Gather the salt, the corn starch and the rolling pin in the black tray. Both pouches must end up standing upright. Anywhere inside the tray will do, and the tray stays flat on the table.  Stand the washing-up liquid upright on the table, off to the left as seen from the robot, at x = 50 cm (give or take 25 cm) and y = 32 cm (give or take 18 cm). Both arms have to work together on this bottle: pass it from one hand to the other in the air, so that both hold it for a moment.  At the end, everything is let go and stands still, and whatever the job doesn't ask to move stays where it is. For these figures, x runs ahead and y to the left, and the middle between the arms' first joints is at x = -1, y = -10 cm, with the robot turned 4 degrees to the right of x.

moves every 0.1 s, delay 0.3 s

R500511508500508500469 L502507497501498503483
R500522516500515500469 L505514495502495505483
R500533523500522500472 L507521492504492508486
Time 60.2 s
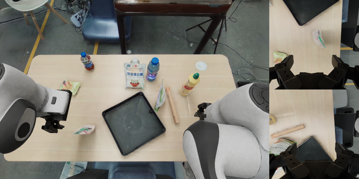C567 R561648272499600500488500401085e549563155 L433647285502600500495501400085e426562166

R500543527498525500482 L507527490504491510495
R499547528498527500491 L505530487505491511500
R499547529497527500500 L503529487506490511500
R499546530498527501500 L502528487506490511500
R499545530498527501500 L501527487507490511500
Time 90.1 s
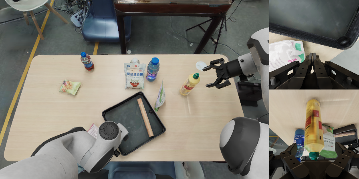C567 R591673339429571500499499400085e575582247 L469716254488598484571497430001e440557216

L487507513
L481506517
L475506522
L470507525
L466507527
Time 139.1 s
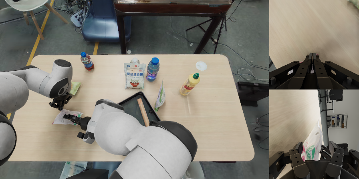C567 R409707294408529527474404513060e512589244 L392715309465585461558553562001e415574252

L498498501
L498498501
L498498501
L498498501
L498498501
L499498501
R501500498500499500460 L499498500
R501499498500499500460 L499499500
R500499499500499500460
R499497500500499500460
R498496501500499500463
R498496501500500500467
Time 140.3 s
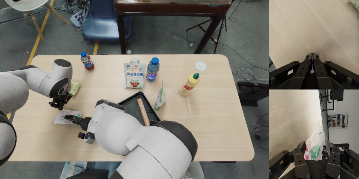C567 R409708294409530527473405514042e512589244 L392714310465585461558552563001e415574252

R498496501500500500467
R498496501500500501468
R498496501
R498496501
R498496501
R498497501
R498497501 L500498500
R498498500 L501497500
R499498500 L504492503
L506488505
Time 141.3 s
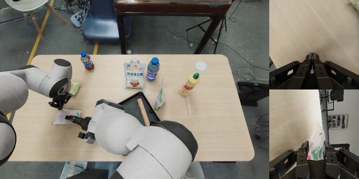C567 R409708294408530527473405513032e513589244 L392714310465585461558552563001e415574252

L509484507
L511482508
R501503499 L512482509
R501504498 L510485508
R502505498 L509487508
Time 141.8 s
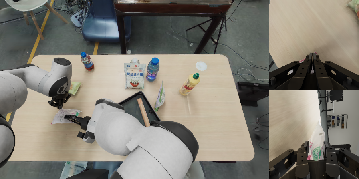C567 R409706294408529527474404513032e513588243 L392711311464585462558553562001e416573250

R502505498 L508488508
R502505498 L508489509
R501504498 L508488509
R501504498 L508488509
R500503499 L508490508
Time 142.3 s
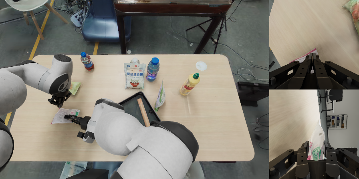C567 R409706294408529527474404513031e513588243 L394707312464585462558553562001e417571249

R500502500 L507492507
L506494506
L506496505
L505496505
L504497505
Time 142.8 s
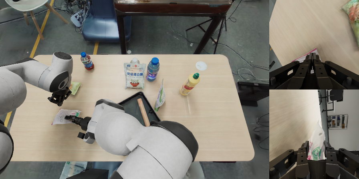C567 R409707294408530527473405514031e513588243 L395705313463585462558553562001e418571248

L503498503
L501499502
hold
hold
hold
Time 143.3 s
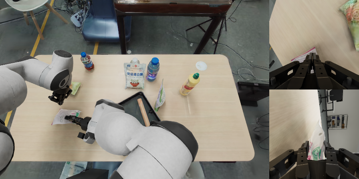C567 R409707294408529527474405514031e513588243 L396703315464585462558552562001e418571248

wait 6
R505485499501498497490 L498491502501503498540
R510471497502496495490 L496481505502507497540
R519459495505492490490 L496475506504512495540
R528451494507489486490 L496471507507517493540
R528459494505492488490 L497478503507514493540
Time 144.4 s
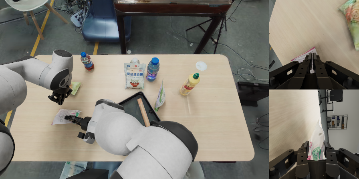C567 R409707294408529526473405513031e513587243 L396703315464585462559552561008e418570248

R536462493505491487490 L499480498507515493540
R543468491506489485490 L501482496508518492540
R538479491504492487490 L503487495507514493539
R544480494505492487490 L503484494507516493531
R549482493506490485490 L503482495508518492522
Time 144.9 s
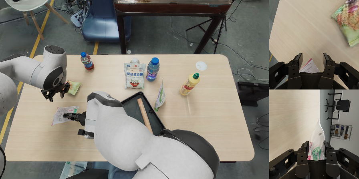C567 R414694294409539516460408499031e518578236 L394695319465589472573545552050e419566241

R542487494505492488490 L503485495507514493514
R546486496506492487490 L503483494507515493506
R550488495507491485490 L504481494508518492500
R542490495505493487490 L504485494507515494500
R546489496506492487490 L504483493507516494500
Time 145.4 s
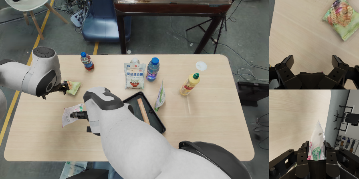C567 R426689294414551507449416484031e524571230 L394690320469594484585535539085e420562233

R550489496507490486490 L505481494508518493500
R543491496506493488490 L505485494507514494500
R546489497507493487490 L504483493508516494500
R549489496508491485490 L504482493508518494500
R541490496507493488490 L504486493507514495500
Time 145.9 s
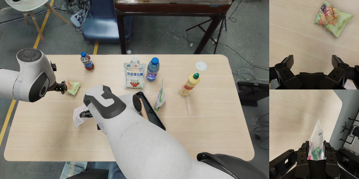C567 R439687294422563500440426468031e529566225 L395684321476597496594524523085e422558225

R545489497507493487490 L503484493507515495500
R549489497508491486490 L503482493508517494500
R542490497507493488490 L502486494507514495500
R545489498508492488490 L503484493508515495500
R548488497509491487490 L505483493509518494500
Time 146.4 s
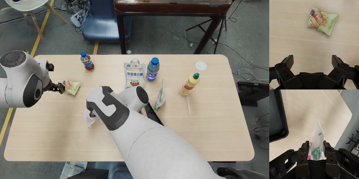C567 R452685295433574496436439453031e534563220 L396678321485599506599514506085e425556218

R540490496507493489490 L506486493507514496500
R543489497507492488490 L506484492508515496500
R547489496508490487490 L508483492508517495500
R539490496506493490490 L507486493507514496500
R542492496507492489490 L507485492507515495500
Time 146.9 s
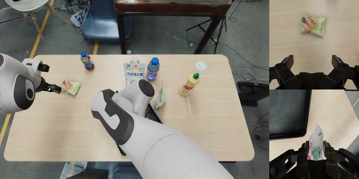C567 R466684296446584496435455439031e538560216 L397673321497599515599505487085e426555212

R543495495507491489490 L508485491507516495500
R538497495507492490490 L508488491506514495500
R532503495506494491490 L508488490505513495500
R525508495505495493490 L508489490504512496500
R520511497505496494490 L507490490504511496500
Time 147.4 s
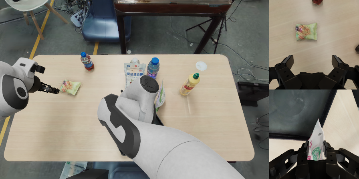C567 R479683297459591497439470427030e541558212 L399667322508597523595500468085e427555207

R518512499506497495490 L507490491504510497500
R515511501506497496490 L506492492503508497500
R512511502505498497490 L506492492503507497500
R509511503504499498490 L506492492503508497500
R507511504504500498490 L506491493503509497500
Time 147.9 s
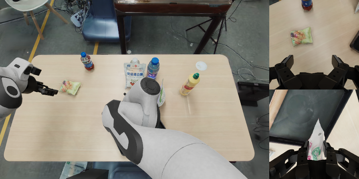C567 R486686296467594497442477422030e542558211 L401664321517595526589497454085e427555204

R506511504503500499490 L506490493503509496500
R505511503503500499490 L506489494503509496500
R504508503503500499490 L504491496503506497500
R504505504503501500490 L503494497502503499500
R503503504504501500490 L502496497
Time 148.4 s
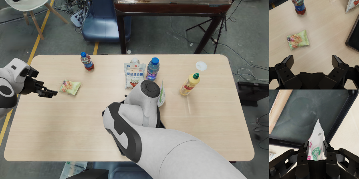C567 R487690295468595498443479420030e541558212 L403661319524593527583495445085e426554202

R503501504504501500490 L502498497
R502501504503501500490 L502498497
R502501503503500500490 L501498497
R502501501 L501498496
L501499496
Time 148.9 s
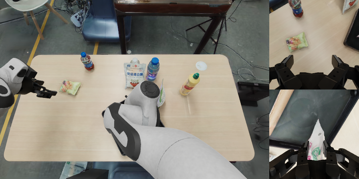C567 R488691296469595498443480420030e541559214 L403660319526592528581495442085e426554200

L501500497
L501501497
L500502497
L500502498
hold
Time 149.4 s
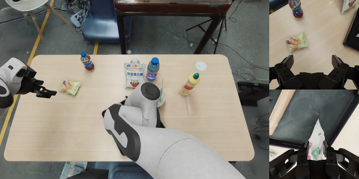C567 R488692296469595500443482420030e541559214 L404659319526592529581495442085e426554200

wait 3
R498505501500499499490
R496510502500498498490
R495513503500497497490
R496516503500497497490
R497517504500497496490
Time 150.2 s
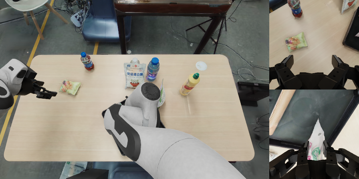C567 R488692296469595500443482420030e541559214 L404660318526592528581495442085e426554199

R498517505500497497490
R498514506500497497490
R497513506500498498490
R497513506
R497511506
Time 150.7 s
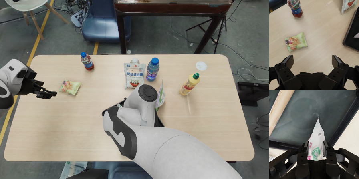C567 R488696295471596500445483418030e539560216 L404660318526592528581495442085e426554199

R497509505
R497507505
R497505506
R496504506
R496504505
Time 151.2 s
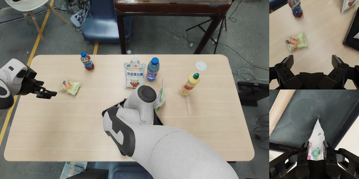C567 R488698296472596500445484418030e538561218 L404660318526592529581495442085e426554199

R497505504
R498504503
R499503501
R500503500
R501503499
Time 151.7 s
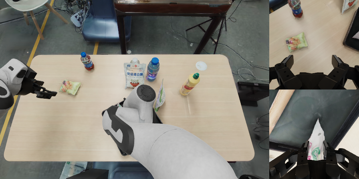C567 R487699297472596500445484418030e538561219 L404660318526592529581495442085e426554199

R502503498
R502503498
R502503498
R502503498
R501503498
R501502498
R501502498
R501502498499500499532
R501502498500500499532
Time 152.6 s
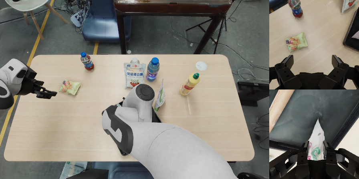C567 R487699297472596500446484417030e538561220 L404660318526592529581495442085e426554199

R501502498500500500532
R501499500500500500524
R500495502501500501515
R500494502501500501506
R500494502
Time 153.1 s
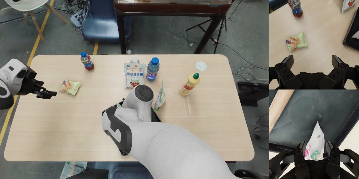C567 R487701296473596499446484418051e537562221 L404660318526592528581495442085e426554199

R500494501
R500494501
R500494501
R500495500
R500496500
R500498499
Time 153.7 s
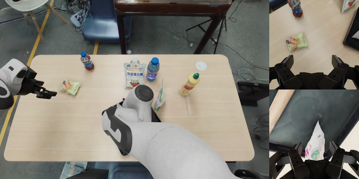C567 R487701297473596499446484418062e537562221 L404660318526592528581495442085e426554199

hold
R501500498
R501500498
R501500498
R501500498
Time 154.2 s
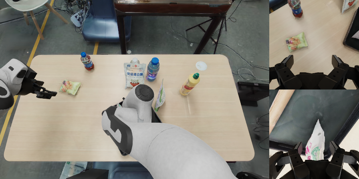C567 R487699297473596500446485418062e537561220 L404660318526592528581495442085e426554199

hold
hold
hold
hold
hold
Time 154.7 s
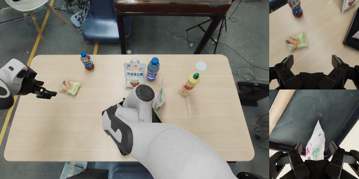C567 R487700297473596500446485417062e538561220 L404660318526592528581495442085e426554199

R504482499499500500523
R510464500499500500523
R515443500500499500521
R519428501502499500511
R518420500503496503500
R516418498504493505500
R527429504505490506500
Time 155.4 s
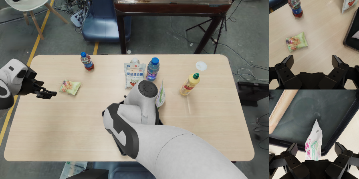C567 R489690297471596498448483417084e541559214 L404660318526592528581495442085e426554199

R539441512505488506500
R547462518504489505500
R550479522503490505500
R548491524503490504500
R532498519501493503500
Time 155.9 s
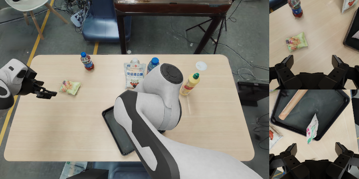C567 R497662298463593500458483411085e551555196 L404660318526592528581495442085e426554199

R529500520501493503500
R530501523501493504500
R536502527502492505500
R531504525501494503500
R534505526501494503500
